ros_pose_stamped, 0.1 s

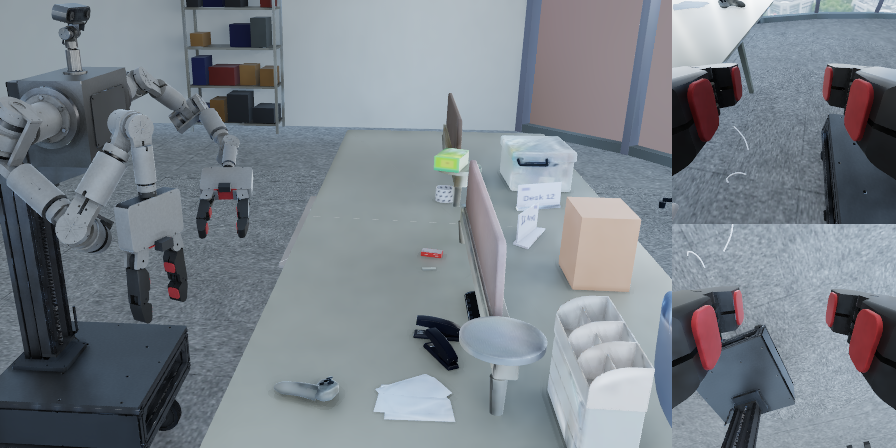R 436 -453 110, 2 -2 -100, -40 -92 1, 106. L 460 80 108, 11 -88 -45, -99 -10 -4, 106. Base. Head 0 13. Camera 989 -1900 868, -7 94 -34, 100 8 0
right_pose: {position: {x: 0.4359, y: -0.4525, z: 0.1096}, orientation: {x: 0.979, y: -0.205, z: 0.013, w: 0.007}}
right_gripper: {position: 0.1060}
left_pose: {position: {x: 0.4604, y: 0.0803, z: 0.1082}, orientation: {x: 0.625, y: -0.580, z: 0.399, w: 0.338}}
left_gripper: {position: 0.1060}
base: {forward: 0.0000, left: 0.0000, turn_left: 0.000}
head: {pan: 0.000, tilt: 0.233}

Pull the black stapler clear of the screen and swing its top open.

right_pose: {position: {x: 0.4371, y: -0.4521, z: 0.1170}, orientation: {x: 0.979, y: -0.205, z: 0.014, w: 0.005}}
left_pose: {position: {x: 0.4596, y: 0.0797, z: 0.1190}, orientation: {x: 0.621, y: -0.584, z: 0.401, w: 0.337}}
base: {forward: 0.0000, left: 0.0000, turn_left: 0.001}
